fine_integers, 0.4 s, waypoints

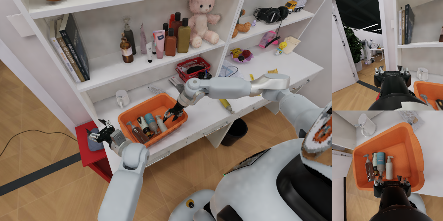R 527 -55 97, 17 39 -91, -12 -90 -41, 68. L 614 322 266, 93 33 -18, 33 -94 -7, 68. Camera 86 246 895, 51 -33 -79, -55 -84 0
52674,-5532,9749,-27141,2127,-2046,6815,61420,32230,26564,-22029,-3050,-18218,6829

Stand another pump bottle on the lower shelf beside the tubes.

53872,-2957,3262,-27229,2062,-2079,6836,61417,32230,26558,-22036,-3056,-18212,6850
